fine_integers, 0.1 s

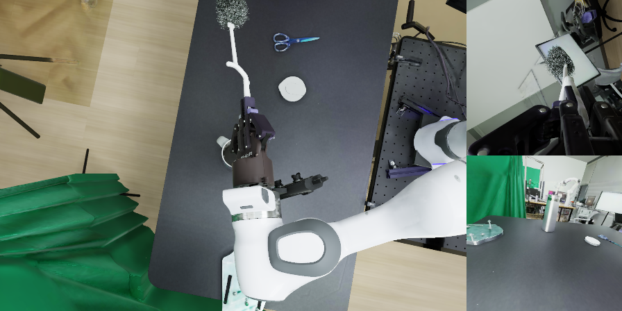R 648 100 565, 25 -94 -22, 41 31 -86, 12. Camera 647 236 1257, 1 -5 -100, -98 -21 0
64775,10017,56454,2494,21320,-15975,1207

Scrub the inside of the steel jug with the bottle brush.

64787,9491,56267,2387,20657,-16567,7
